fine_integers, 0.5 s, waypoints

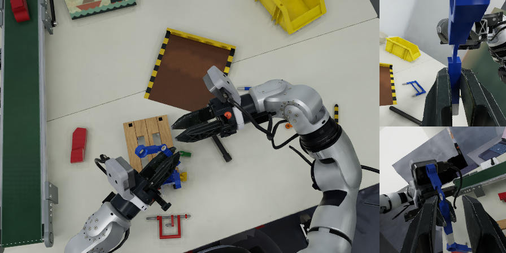R 299 -23 280, 1 100 -7, 86 -5 -50, 25. L 275 -1 242, 46 -88 12, -81 -37 45, 9. Camera 78 37 947, 32 -11 -94, -33 -94 0
29945,-2349,28011,-14841,-8393,-7998,2478,27527,-125,24185,15145,-4777,12710,943

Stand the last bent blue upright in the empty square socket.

29943,-2324,28001,-14778,-8374,-7997,2598,27976,2826,22873,17546,-3839,16145,0
